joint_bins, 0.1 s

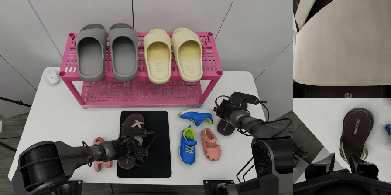R joints 4 98 -43 -56 44 75, 306 -413 106, 22 -56 -80, 51 76 -40, 31. L joints -63 105 -48 11 37 -66, 160 66 44, 12 5 -99, -8 -100 -6, 77. Camera 2 -3 866, 46 -1 -89, 0 -100 1

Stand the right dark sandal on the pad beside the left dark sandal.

127 130 128 126 126 130 80 130 128 129 127 126 129 94
